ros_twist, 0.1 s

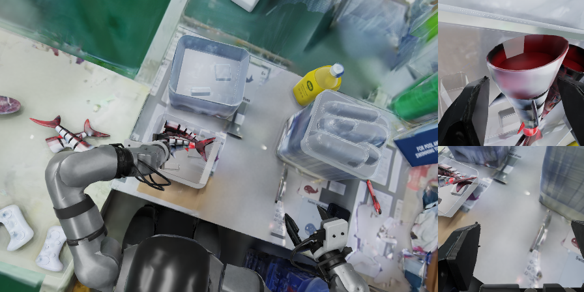R 167 -280 212, 74 33 -59, 37 -93 -5, 80. L 291 81 27, 35 -11 -93, 93 7 35, 58. Camera 151 30 843, 21 -13 -97, 16 -97 16

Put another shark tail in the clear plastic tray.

right_twist: {linear: {x: 0.000, y: 0.000, z: 0.000}, angular: {x: 0.00, y: 0.00, z: 0.00}}
right_gripper: {position: 0.080}
left_twist: {linear: {x: -0.003, y: -0.003, z: -0.001}, angular: {x: 0.00, y: 0.00, z: 0.00}}
left_gripper: {position: 0.058}
